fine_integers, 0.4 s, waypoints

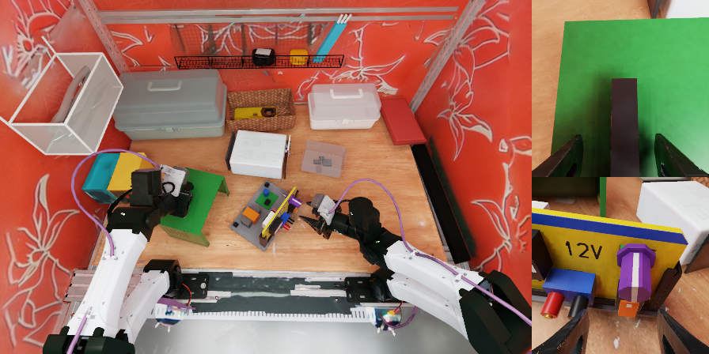R 206 -90 97, 48 79 -37, 87 -48 12, 46. L 235 280 137, 63 -14 -77, -24 -97 -2, 45. Camera -117 12 845, 51 3 -86, 2 -100 -2
20567,-8990,9722,-18977,-12300,-13808,4567,23463,28037,13749,28735,-3603,10453,4549

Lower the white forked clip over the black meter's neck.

21314,-9276,10318,-19148,-11971,-14417,4566,23473,28000,13763,28710,-3604,10458,4456
